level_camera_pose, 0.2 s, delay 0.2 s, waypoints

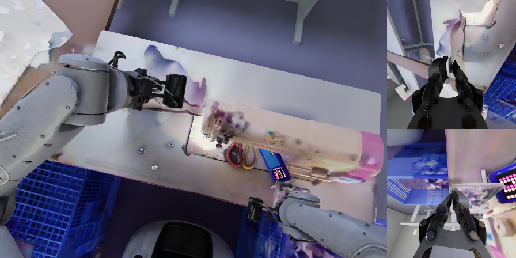R 341 855 -72, 20 98 -5, 22 0 98, 2. L -79 590 242, 32 87 37, -13 43 -89, 9. Camera 916, 5 97 24, 100 -5 0
R585714232520598495522500598002 L480648311532587537487543411009

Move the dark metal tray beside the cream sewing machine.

R564714237521598497517499598000 L484648338534580550489556418000
